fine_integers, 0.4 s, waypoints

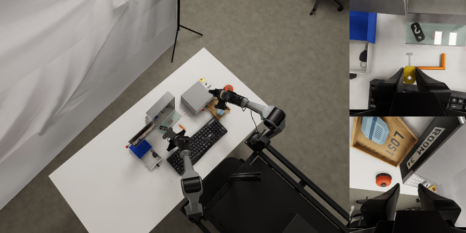R 398 -313 135, 43 -23 -87, 78 58 23, 40. L 378 103 75, 30 5 -95, 12 -99 -1, 25. Camera 189 252 1434, 21 -19 -96, -68 -73 -1
39780,-31279,13550,12386,23182,14,4047,37838,10315,7477,-30707,-1820,-4839,2517

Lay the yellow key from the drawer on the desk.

39780,-31278,13549,12409,23191,19,4140,38188,-3588,5664,-31098,2104,-5188,1442
